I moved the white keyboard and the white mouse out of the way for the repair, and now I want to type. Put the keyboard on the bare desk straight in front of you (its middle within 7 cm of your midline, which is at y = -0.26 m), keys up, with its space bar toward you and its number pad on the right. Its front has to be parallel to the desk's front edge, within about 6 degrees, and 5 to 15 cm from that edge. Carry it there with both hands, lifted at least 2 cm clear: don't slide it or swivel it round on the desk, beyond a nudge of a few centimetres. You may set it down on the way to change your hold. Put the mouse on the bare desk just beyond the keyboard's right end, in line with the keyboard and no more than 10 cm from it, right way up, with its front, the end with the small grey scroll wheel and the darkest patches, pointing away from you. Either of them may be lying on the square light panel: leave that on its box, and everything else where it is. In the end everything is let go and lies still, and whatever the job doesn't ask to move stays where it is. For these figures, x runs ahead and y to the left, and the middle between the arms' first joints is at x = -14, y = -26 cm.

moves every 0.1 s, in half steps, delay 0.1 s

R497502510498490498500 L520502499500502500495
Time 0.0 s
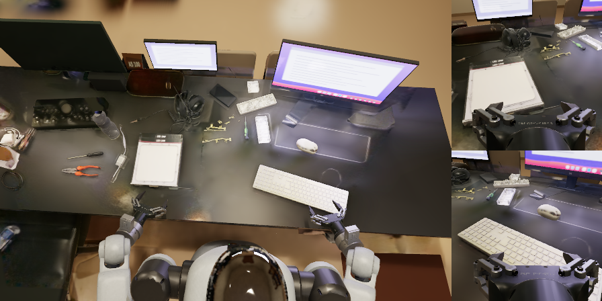C568 R596789303481558579597500524102e584747159 L425785310524558578595501470102e419737162

R493506519494478498500 L540504499498506500495
R490508533490462497500 L576504499498512500483e468480504
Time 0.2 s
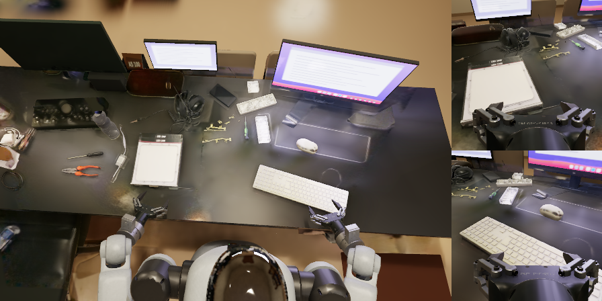C568 R595789305475559576595500531102e591747162 L429786310525558577595501468098e418737162

R491510541487450493500e676466582 L600504499498516502486e455480511
R495512542487442489500e688442608 L624508494494520500476
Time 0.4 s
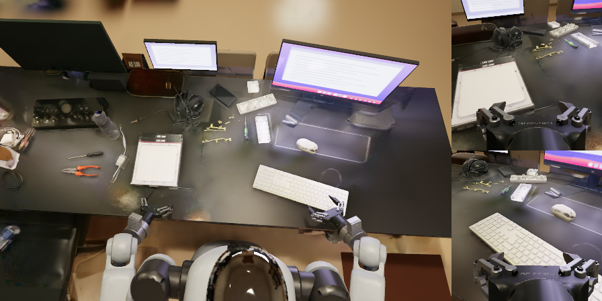C568 R593790309462563568588501548102e607744169 L438787310529559575593502463086e415736164

R495516538485438487500 L632508495494524500483
R497514538485440487500 L636504499496526500474e432522561
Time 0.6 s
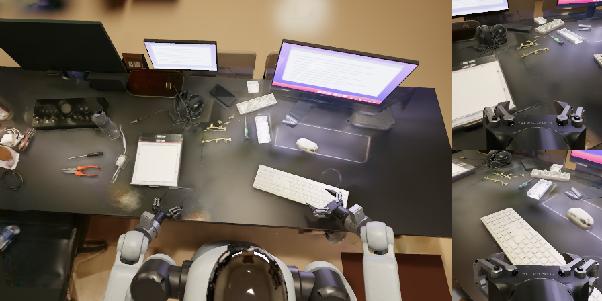C568 R591791312451568554574500567102e624738182 L451789309534562571590501456072e409737168

R499512538487440485500 L634504497496528502482e423530581
R500512536489440483500 L636506495496530502474
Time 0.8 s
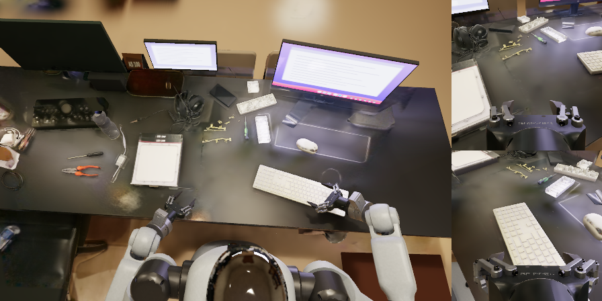C568 R590792316443572539557501582102e637729197 L465790309540564566585501447057e401739176

R490512533493448486500 L634506497496530502482
R509510521495466486500e539424602 L580504495496520502489e382466654
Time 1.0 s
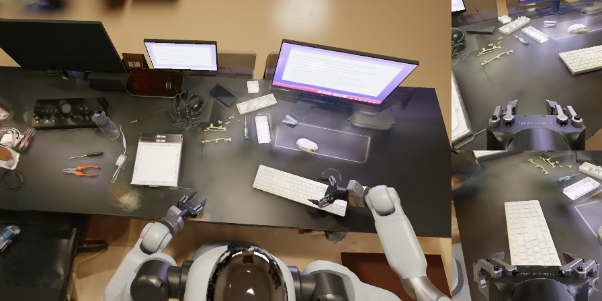C568 R587793319439575525539501592102e645719211 L479790309546564561579500439042e389739191

R515510521495460484500 L574508493496520506482e421480666
R502508530497444482500 L608512495494526506484
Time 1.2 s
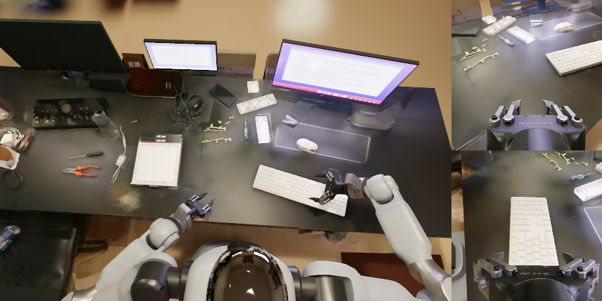C568 R590795319442580516528501596102e646720221 L486791309549566557576500435035e379738211

R485502547499434484500e465608633 L624512496496532506475
R480496557503434486500e476536644 L628516497497534508483e519510743
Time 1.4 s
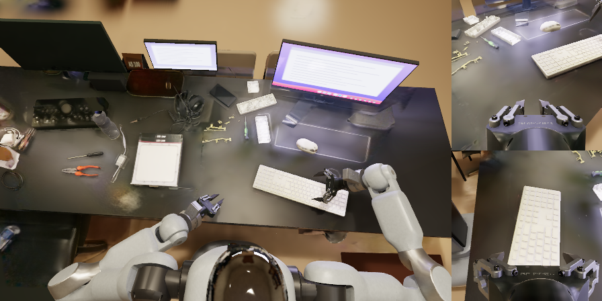C568 R589797321445584500503502600102e644727233 L499791308554567551569499428020e377739231

R486500553505440484500 L634520497497536510481e550494759
R497508540505440482500 L644522498497536512489e584486759
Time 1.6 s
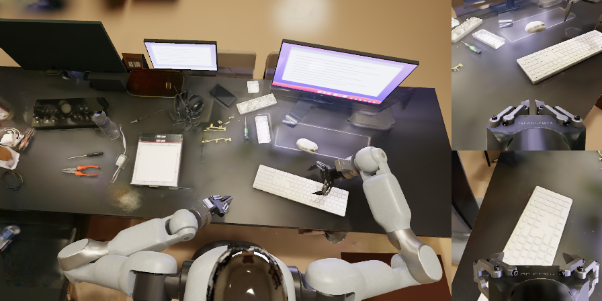C568 R587797327451586490480501598102e642727246 L510792307558569544562498421004e380741251

R496510536507440481500 L650522500497538514500e613480747
R498512536507440481500 L648522502499538514500e633470719
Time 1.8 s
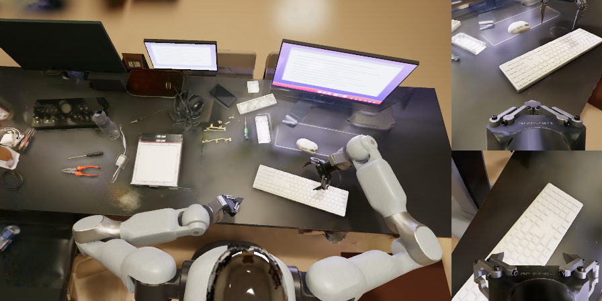C568 R586798330459590482459500591102e641720258 L526794306561571534551498414000e390740274

R496516536509438483500e470446594 L631520509503530512500e631468661
R496518536511440483500 L619520510501522508500
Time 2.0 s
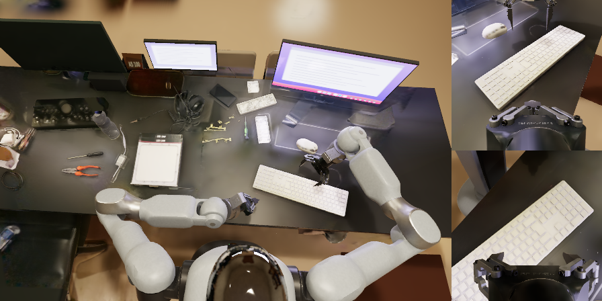C568 R586800333470592476438500579102e638716267 L541795306562574527540500409000e404738292

R496524534513440485500 L619524508500518506500
R490530533513438489500 L617534508500516506500e627482574
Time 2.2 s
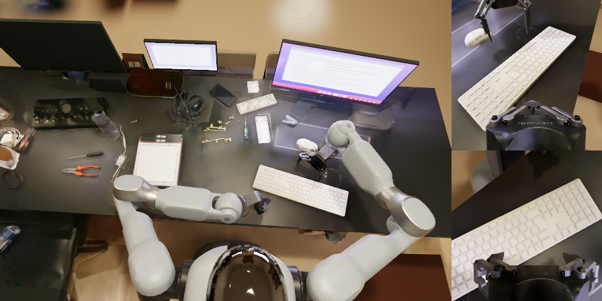C568 R586802337481595475422501563102e635714274 L554797306563575523534500406000e417736301

R490536529511442491500e471486546 L595550508500510504500e606486551
R488538527512446493500e475484538 L571560513500504504500
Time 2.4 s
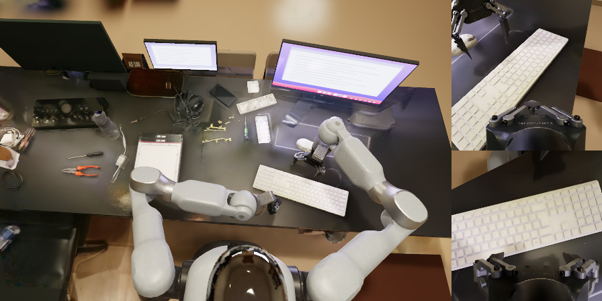C568 R585806340489597477410500544102e632714278 L565801306563575520529501404000e428736307

R496538522508468493500 L541560507
R493542519502490498500 L524546506
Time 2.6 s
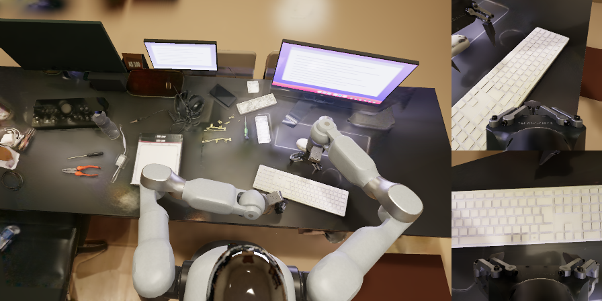C568 R584810343494598479405501532102e630713281 L570806306562576519528501404000e434737308

R499528508 L508526503e519484513
R500512500e496490506 L504508500e511478513
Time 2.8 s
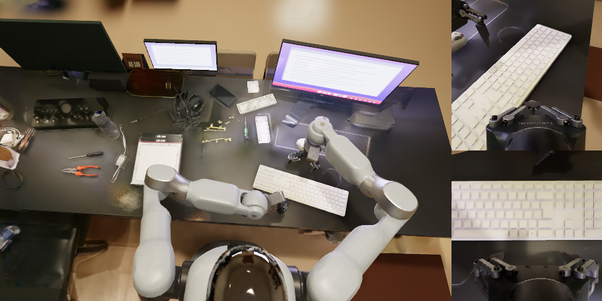C568 R584813344495598479405502531102e628714283 L571810305562576518529499404000e436736309

Re500484504 L501498508
hold
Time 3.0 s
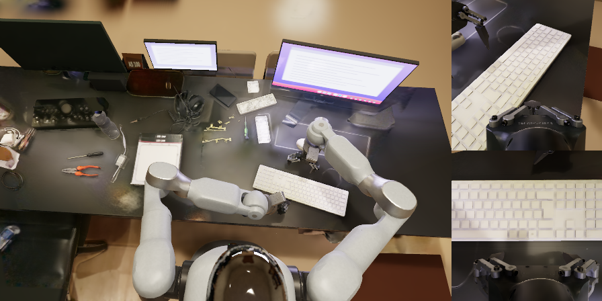C568 R584814344495598479405502531102e628713283 L571810306562576519528500404000e437735310

hold
hold
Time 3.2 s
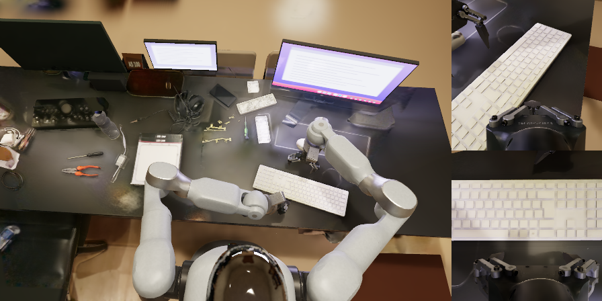C568 R584813344495598479405502531102e628713284 L571810306562576519528500404000e437735310

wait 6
R500514496 L502514502
R499528492 L506528506
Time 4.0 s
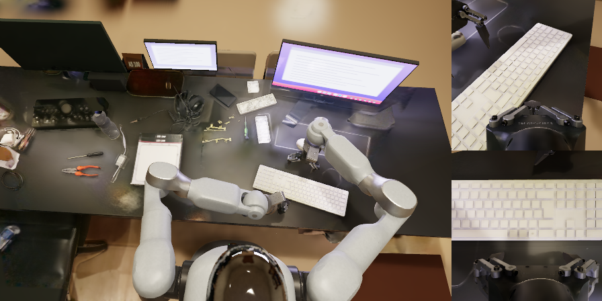C568 R584814344495598479405501531102e628713284 L572810307562576519528501404000e438735310

R499540486 L504538506e519484511
R499540486e496492506 L504538506e521478515
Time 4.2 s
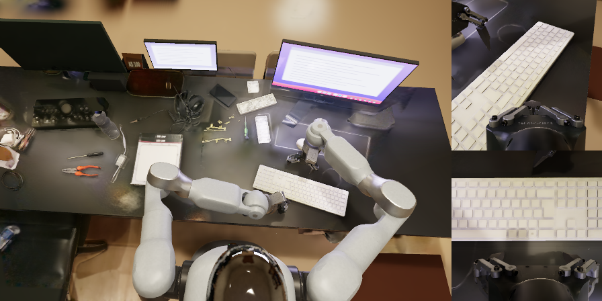C568 R584818343495598479405501531102e628714284 L572814307562576519529500404000e439734310

R499530490e497484508 L501528508
R508518495 L500522504
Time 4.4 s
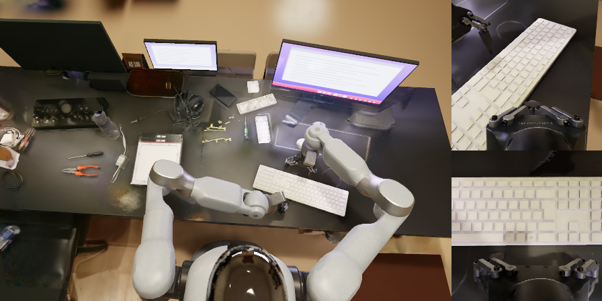C568 R583821342494597478405501531102e627713284 L573817308562576519529501404000e441733311

R501508490 L505510510
R497504480 L507504516e515476513
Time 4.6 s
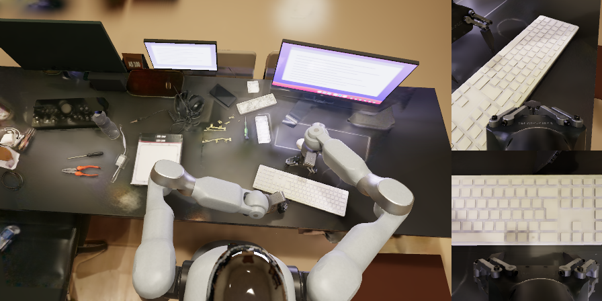C568 R583822342495598479405501531102e627713284 L573818309562576519528501404000e442732312

R492506474e508486495 L504498528502498500500e513472513
R492508474498498502500e504484500 L501494538506496500500
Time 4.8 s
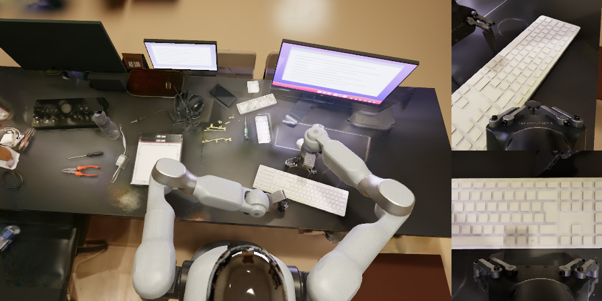C568 R582822340495598479405501531102e628712284 L574818310562576519528500404000e443730312

R492508474494496502500 L501494544508494497500
R488510469492496505500 L500490554510492497500
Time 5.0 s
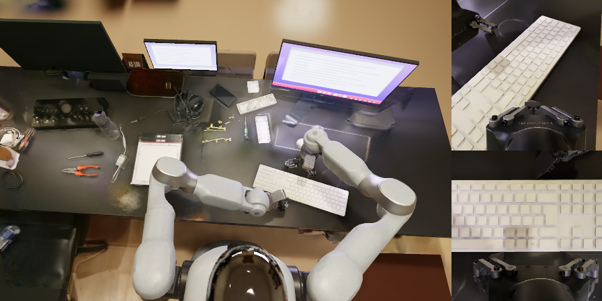C568 R583822340495598480405501531102e628711284 L574818310562576519528500404000e443730313

R486510471494498504500 L500490554510492499500
R486508473494498504500 L498490552510492499500e500488506
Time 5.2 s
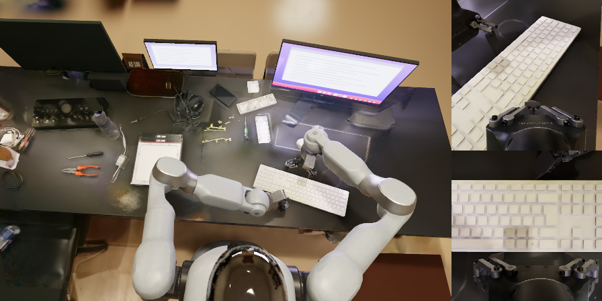C568 R583822340495598480405501531102e628711284 L574818310562576519528501404000e443730313

R486510473492496503500 L498490552508492499500
R486510473492496503500 L498490552508492499500
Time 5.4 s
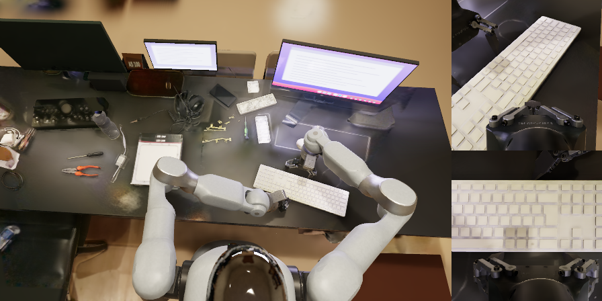C568 R583822340495598480405501531102e628711284 L574818310562576519528500404000e444729313

R486510473494496504500 L498490552510492499500
R486510473494496504500 L498490552510492497500
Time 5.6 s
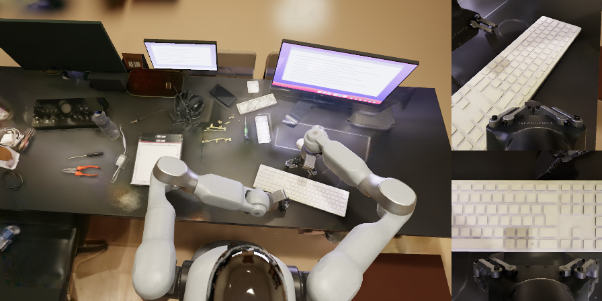C568 R583822340495598479405501531102e628711284 L574818310562576519528500404000e444729313

R486510473494496504500 L498490552510492497500
R486510473494496502500 L498490552508492499500
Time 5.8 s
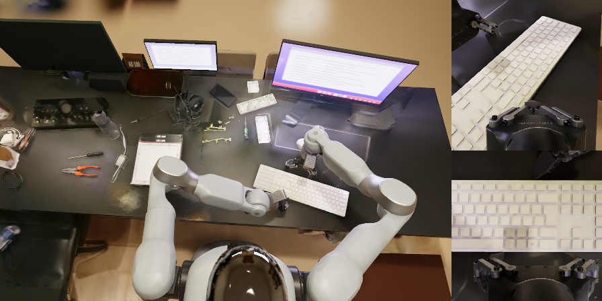C568 R583822340494598480405501531102e628711284 L574818310562576519528501404000e444729313

R486510473494496502500 L498490552508492499500
R484506473494496502500 L500484552510492497500
R484502471494496502500 L500478552510492497500
R484488471494496504500 L502464552510492497500
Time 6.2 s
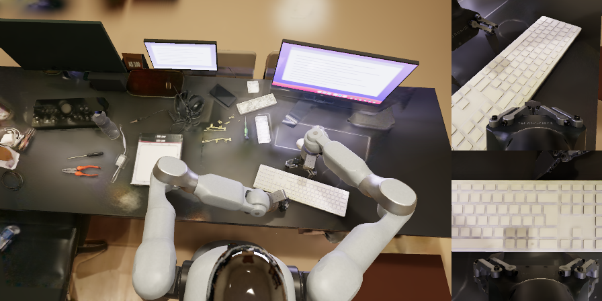C568 R583822340495598480405502531102e628710284 L574818310562576519528501404000e444729313

R484478473494498504500 L502450552510494497500
R486470477494498504500 L504438556510492497500
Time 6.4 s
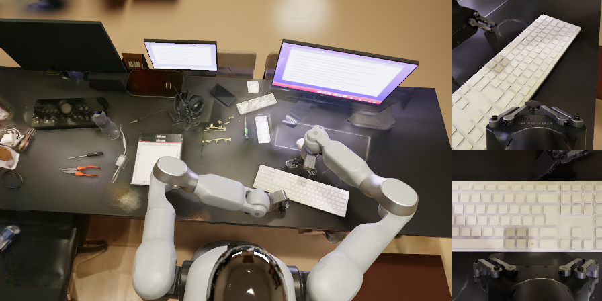C568 R583819339495598479405501531102e629709283 L574816309562576518528501404000e444728314

R486466477494496504500e504468500 L502436556510492495500
R486470477494496504500e504466502 L504440554510492495500e495456514
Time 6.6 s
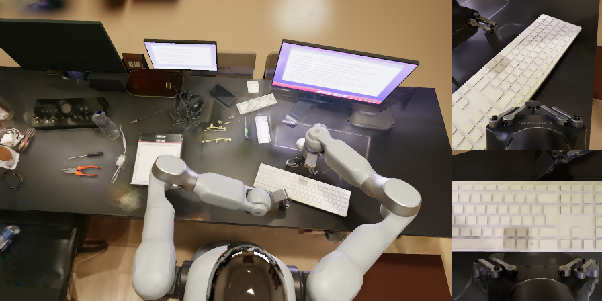C568 R583815339494598479405501531102e629706283 L574812310562576518528501404000e443725315

R486476475494496502500 L502448554510492497500e499454514
R488492473494496502500 L504462552512494497500
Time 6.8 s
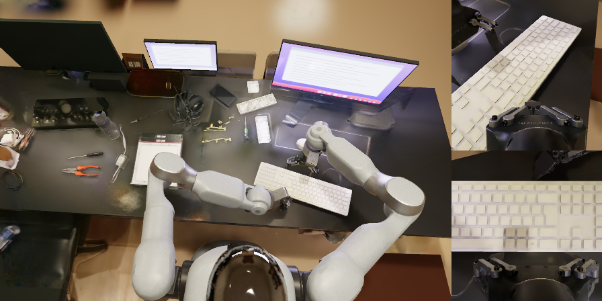C568 R583812340494598479405501531102e630703283 L574808310562577518528500404000e443722315

R486504473494498502500 L504476552510492495500
R486510473494498504500 L502482552510492497500
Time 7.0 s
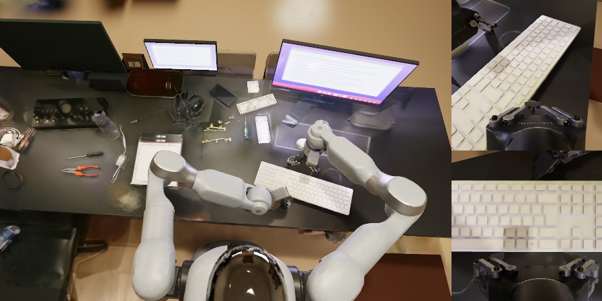C568 R583811339495598480405501531102e630703283 L574807310562576518528500404000e443721316

R484508473494496504500 L502482552510492497500
R484508473494496504500 L502482552510492497500
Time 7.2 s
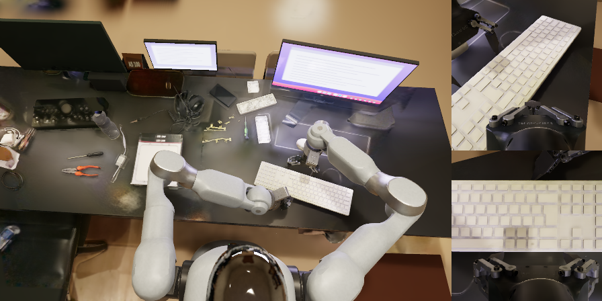C568 R583811339494598480405501531102e630703283 L574807310562576518528500404000e443721316

R484508473494496504500 L502482552510492497500
R484508473494496502500 L502482552510492497500
R484508473494496502500 L502482552510492497500
R482506475492500505500 L496480552510494497500
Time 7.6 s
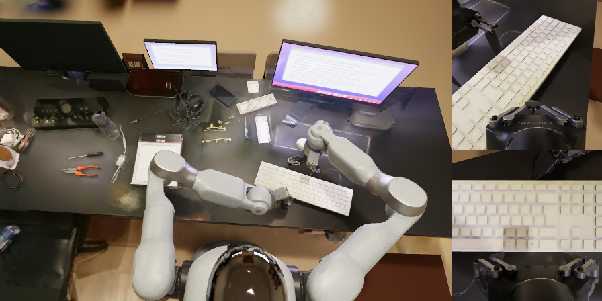C568 R583811339495598480405501531102e630703283 L574807310562576518528500404000e443721316

R478506475492504505500 L488478555510496497500
R472502478494512504500 L476476558510498497500
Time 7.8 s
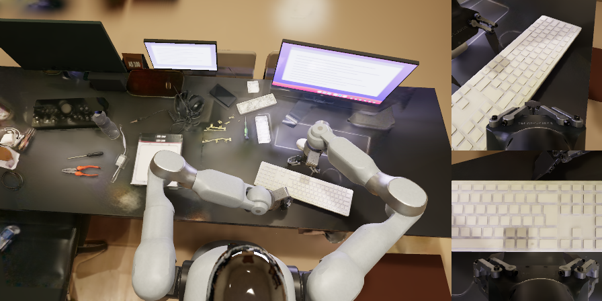C568 R582811339494598479406501534102e630703283 L573807310562577517527500404000e442720316

R466500478494516504500 L468474558510502497500
R462498477494522504500e498486504 L460472559510508497500e458438507
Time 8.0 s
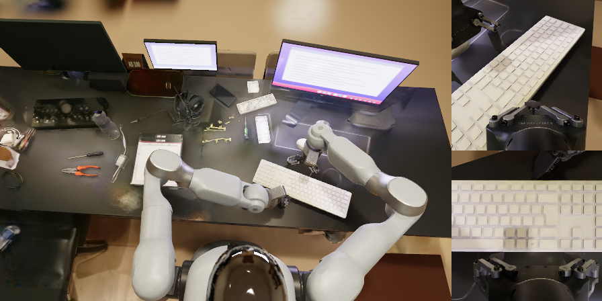C568 R581811339492598480409501541102e630702283 L569807311562577516524500403000e439717316

R460496479494528504500e500484502 L456470561510510497500e458430505
R458494479494532504500 L454470565508512499500
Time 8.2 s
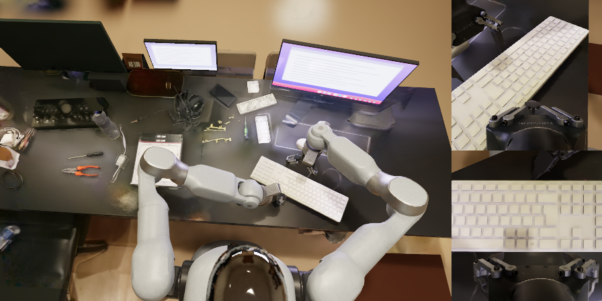C568 R579810340490598481414501551102e630701283 L564806313563577512518501402000e434711317

R456496475494534504500 L454472561508514499500
R458496475494536506500 L460474563508514497500
